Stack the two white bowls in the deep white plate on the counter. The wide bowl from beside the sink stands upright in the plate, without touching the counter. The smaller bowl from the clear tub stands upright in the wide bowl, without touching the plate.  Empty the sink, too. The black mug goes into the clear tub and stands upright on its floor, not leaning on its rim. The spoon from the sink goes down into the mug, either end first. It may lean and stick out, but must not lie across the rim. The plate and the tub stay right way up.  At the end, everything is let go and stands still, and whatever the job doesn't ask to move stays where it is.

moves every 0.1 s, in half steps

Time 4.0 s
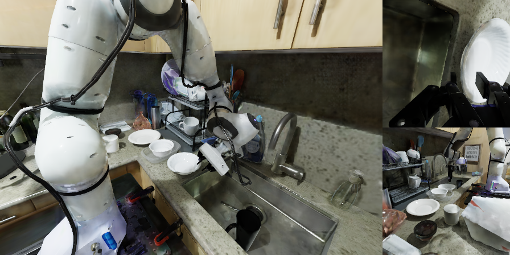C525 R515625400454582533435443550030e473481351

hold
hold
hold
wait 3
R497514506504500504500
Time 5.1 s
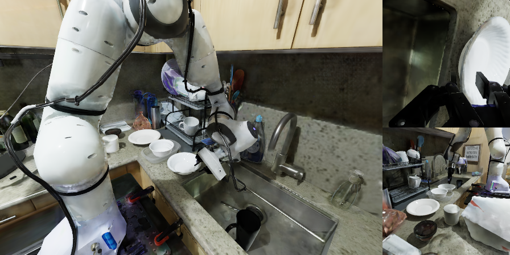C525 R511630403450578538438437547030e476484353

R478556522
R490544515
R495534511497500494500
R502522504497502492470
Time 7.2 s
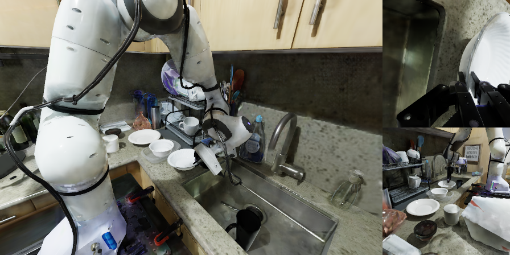C525 R509626406451579537437439548009e473481352

R498492500
hold
hold
R502504500
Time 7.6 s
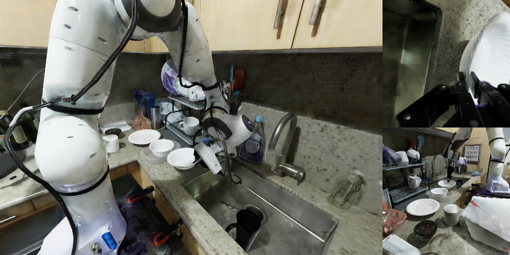C525 R508625406450579537438438548009e472481352

R502504502
R502504502
R502504502
R502504502
R502504502
R502504502
R499488506
R495470511502498500491
R483450526
R472430539502496500491
R459424551
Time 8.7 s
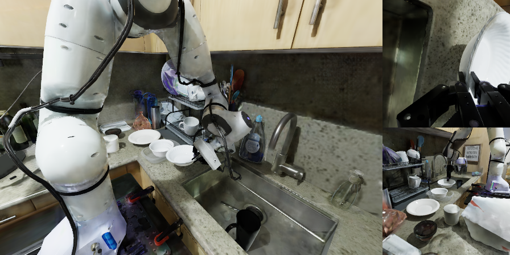C525 R506620409449578537438437546009e469479351

R450424558500496498491
R442434558
R436442557500496496491
R434454557
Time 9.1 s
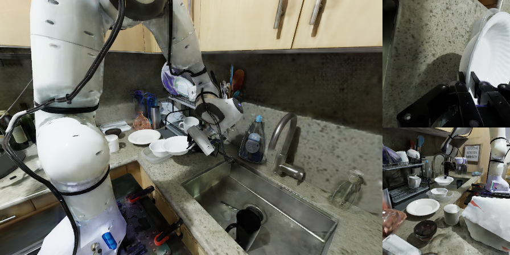C525 R498612419448578535436437545009e463476349

R434464557497498494491
R436474559497498492491
R438482563497500490491
R439488565497500490491
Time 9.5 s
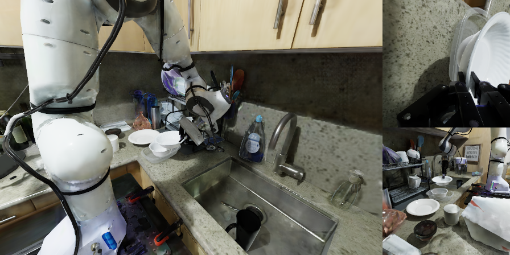C525 R488608428447579532434438543009e458474350

R441492567499502490491
R441494569499502490491
R443496570501504490491
R444496574501504490491
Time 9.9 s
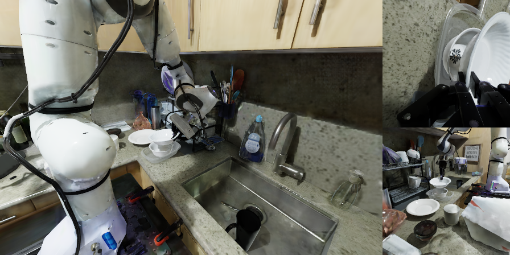C525 R478608437449581528431442543009e455474352

R444496578501504492491
R444498580501504492491
R447500584503504492491
R447506588503504492491
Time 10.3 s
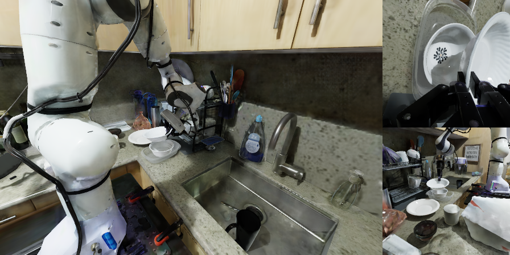C525 R467607446451583526429444543009e452474354

R447512590501504494491
R447516590501504494491
R447518590501502494491
R447522590501502494491
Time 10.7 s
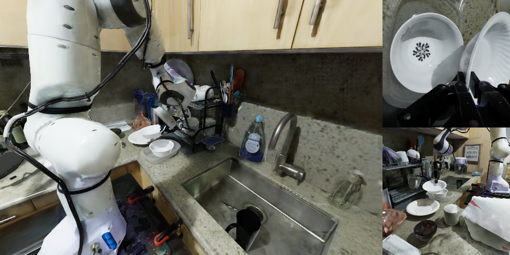C525 R458608456452584525427446542009e451476359

R447522590501502494491
R449524590501500494491
R449526590501500492491
R449528592501500492491
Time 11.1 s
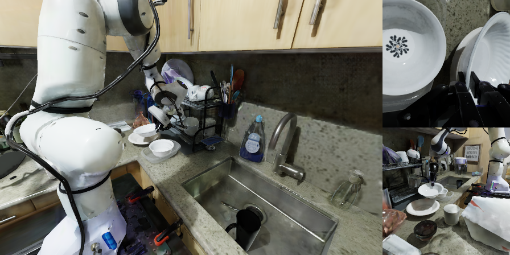C525 R448610466453585523425448541009e450479365

R447528592501500492491
R445532592501500492491
R445534592501500492491
R456550581501500494491
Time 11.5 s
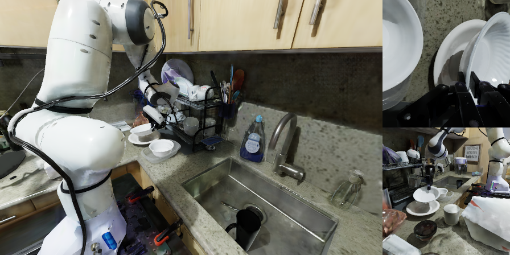C525 R439613476455587521423451540009e449483372

R469560570501500494491
R483554552
R496554541
R501548532504504498491
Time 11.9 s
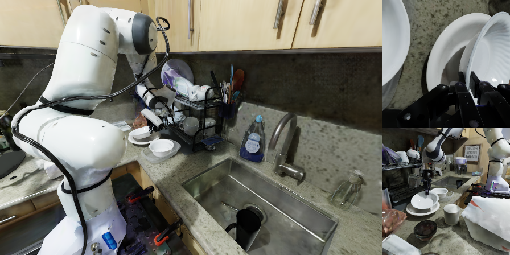C525 R436620480456588519422452540009e449489379

R503544528504504498491
R503534526506504497491
R501528524506502497491
R501524524506502497491
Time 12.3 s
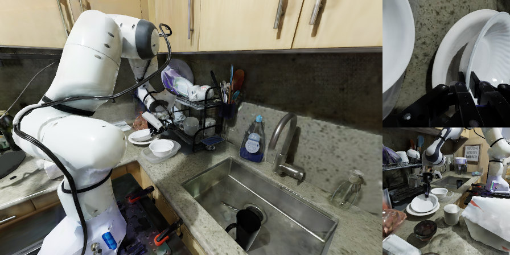C525 R436625481456588519422453541009e450491381

R498524522508502497491
R500524522508500497491
R498520522508500497491
R500524520506500497491
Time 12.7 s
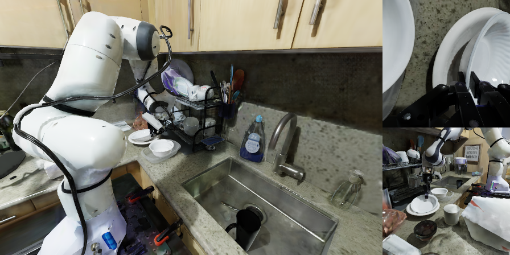C525 R436626481457588519422453541009e450492382

R500530518506502497491
R500528518506502497518
R502528516506502497518
R502528516506502497517
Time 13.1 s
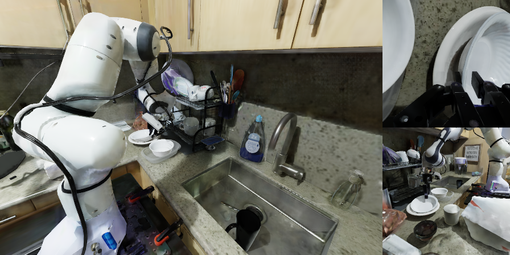C525 R436627481457588519422453541022e450493383

R500524516506500497509
R500518518506500497500
R500514518508500499500
R498512514506500499500
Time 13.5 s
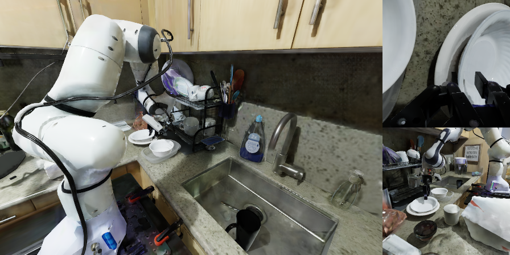C525 R436629483458588520421453540027e450494384

R499508510
R501502506
hold
hold
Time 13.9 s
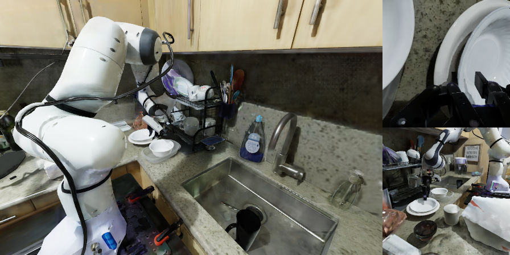C525 R436630484458588521422453540027e451495385

hold
hold
R498498496
R498498496
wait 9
R509482491
R521466486
R532446479
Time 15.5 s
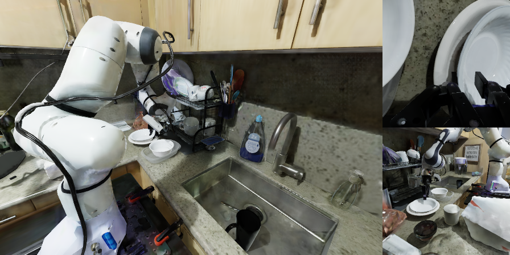C525 R437629484458588522422452540027e451494384

R541430471
R534436460493488491500
R525450451488478483500
R514468442485472475500
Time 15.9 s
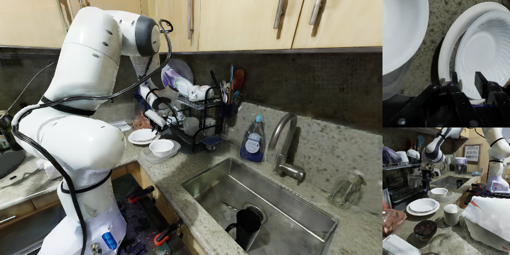C525 R442620481460589520418455535027e450489379

R505480437483472472500
R501488434485472469500
R501488432485472469500
R505488429486472467500
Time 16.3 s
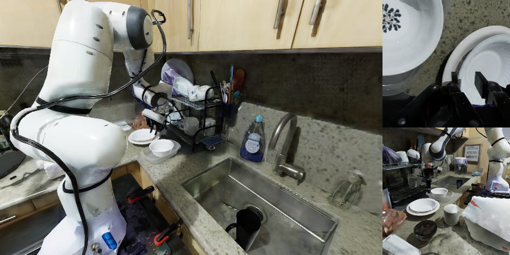C525 R441619474470595510408469523027e446485375

R507488429486472467500
R508488427488472467500
R508488425490472467500
R508490425492472467500
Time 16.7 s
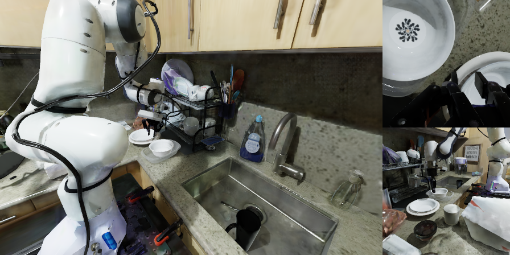C525 R440618465484599502402484509027e441482371

R508492427494474466500
R509492431498474466500
R509494435502474466500
R510496439504472465500
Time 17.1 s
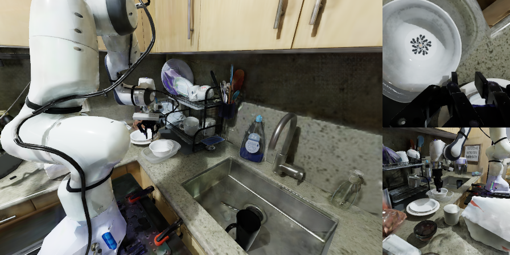C525 R440618456499600499400499493027e438478366

R508496443505474467500
R509496457505482475500
R509494467508484479500
R513494472508486481500
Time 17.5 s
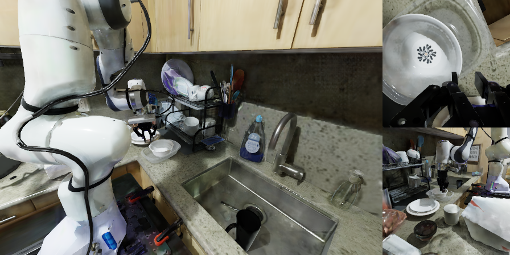C525 R440619449511599500402511482027e436476362

R514496476506488481500
R510496479506488483500
R509494487507492487500
R509496489507492487500
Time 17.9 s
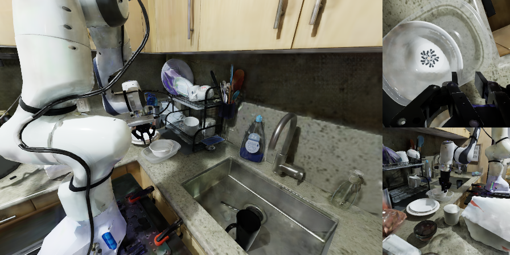C525 R440620445517599502405517476027e435475361

R509496489507492487500
R509496487507492487500
R507496491507494491500
R508492497507496493500
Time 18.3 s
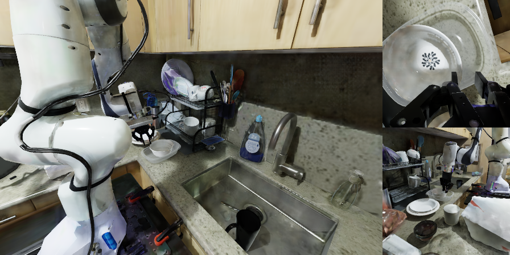C525 R441621443521598504406521472027e434474360

R508490501506498495500
R509490505506500495500
R509490505506500495500
R509492505506500495500
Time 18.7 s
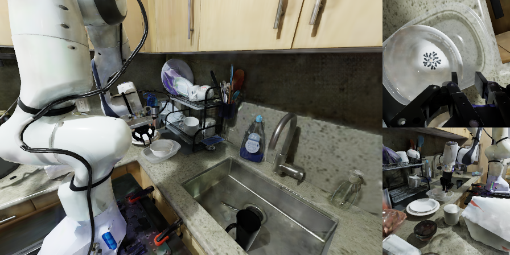C525 R441620443522597506407523472027e434474359

R506494503
R502496502
hold
hold
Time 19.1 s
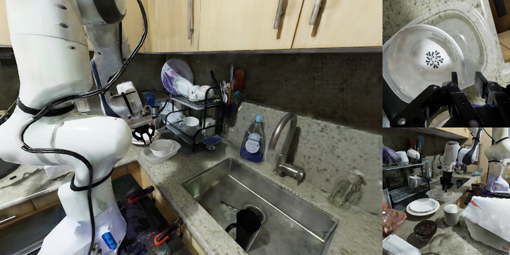C525 R442619444523597507407524472027e434474358

hold
hold
hold
R501504494502496496500
R503508488503490490500
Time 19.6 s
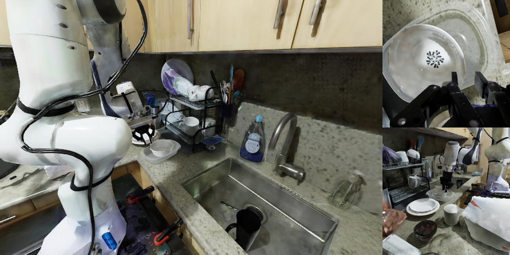C525 R442620443524597508408526471027e434474358

R506518485504484485500
R508526485506480483500
R513542495503486488500
R518558502501494494500
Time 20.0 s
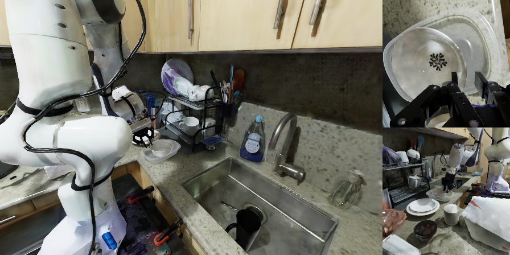C525 R443622441531594513413534464027e434474359

R519564512
R520566516
R516556520
R513546525
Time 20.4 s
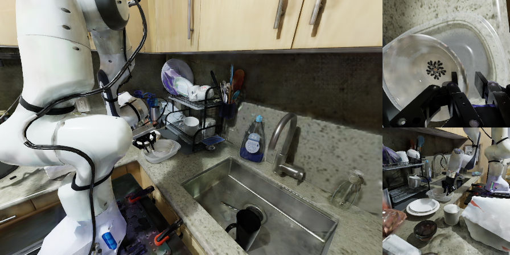C525 R446629440531594513413533464027e434477364

R507532525
R505522524
R504516522500498498473
R502512520500498498473
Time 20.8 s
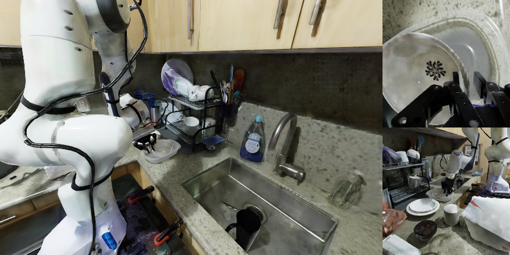C525 R446631441531594513413534464020e433478367

R504512518500500498476
R501512514500500498485
R501498508498500498492
R502484500498500500492
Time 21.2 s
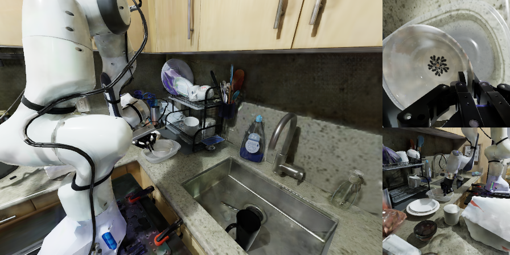C525 R446631443531594514413534464008e433478367

R502462496498500500493
R501442494
R503424492
R503412488
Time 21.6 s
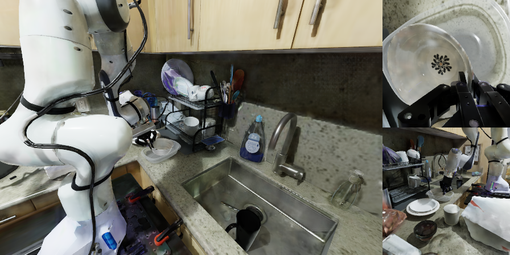C525 R446627445531594515413534464007e433477365

R504428481
R505444475
R505462471
R505470471494500499494
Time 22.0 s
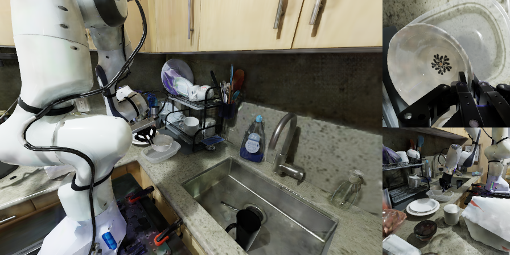C525 R446622446531594516413534464007e434475361

R505474473494500499494
R505474475
R504474481
R503476488
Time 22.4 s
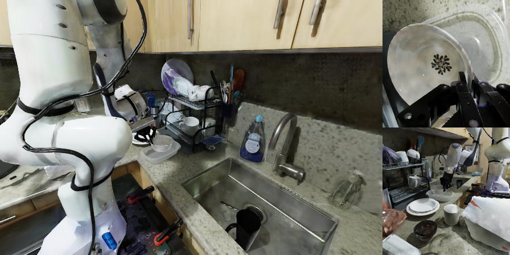C525 R446620443531594513413534463007e435474359

R501482494
R500492498
hold
R498504502
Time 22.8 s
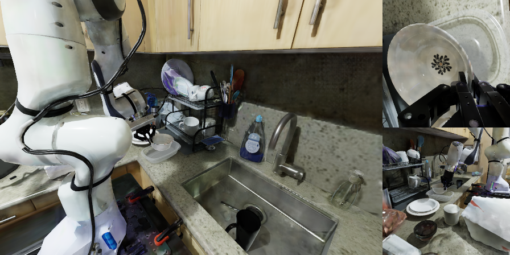C525 R446618442531594513414534463007e435473356

R498506504
R498506504
R501506506
R500506504
R501506506
R501506506
R501506506
R501504506
R501502506
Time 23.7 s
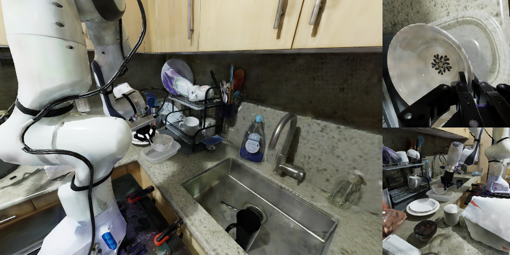C525 R446619442531594513414534463007e435473356

R499500506
R499500506
hold
hold
